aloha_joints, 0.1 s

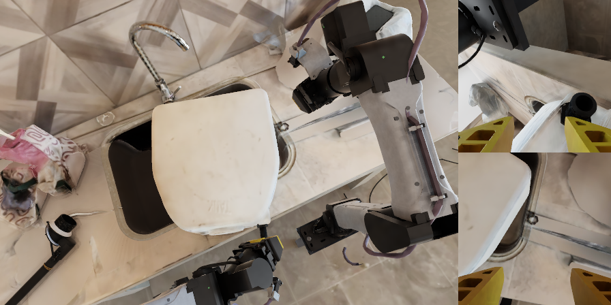R joints -10 77 97 -83 -6 -22, 278 -261 316, 47 3 -88, 22 -97 9, 50. L joints -95 53 19 -11 -20 101, 37 -34 90, 29 -69 -67, 25 73 -64, 36. Camera 5 -7 845, 38 -4 -92, -40 -91 -13
[-1.656, 0.929, 0.324, -0.190, -0.346, 1.770, 0.38, -0.171, 1.336, 1.693, -1.448, -0.099, -0.383, 0.53]

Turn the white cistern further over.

[-1.588, 0.925, 0.515, -0.397, -0.281, 1.693, 0.39, -0.145, 1.324, 1.675, -1.451, -0.077, -0.498, 0.53]
